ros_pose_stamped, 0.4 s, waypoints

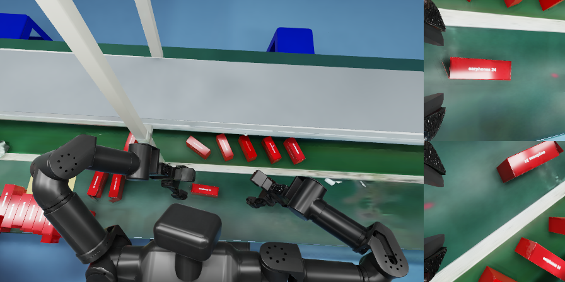R 286 -229 110, 22 36 -90, 84 -53 0, 64. L 293 55 125, -2 -42 -91, -100 5 0, 64. Camera 71 -46 1277, 35 1 -94, 5 -100 1
right_pose: {position: {x: 0.2857, y: -0.2295, z: 0.1104}, orientation: {x: -0.855, y: -0.470, z: -0.190, w: 0.107}}
right_gripper: {position: 0.0640}
left_pose: {position: {x: 0.2928, y: 0.0546, z: 0.1246}, orientation: {x: 0.673, y: -0.708, z: 0.148, w: 0.156}}
left_gripper: {position: 0.0639}

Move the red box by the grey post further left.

right_pose: {position: {x: 0.2855, y: -0.2295, z: 0.1102}, orientation: {x: -0.855, y: -0.471, z: -0.190, w: 0.107}}
right_gripper: {position: 0.0645}
left_pose: {position: {x: 0.2920, y: 0.0336, z: 0.1252}, orientation: {x: 0.661, y: -0.719, z: 0.145, w: 0.158}}
left_gripper: {position: 0.0643}
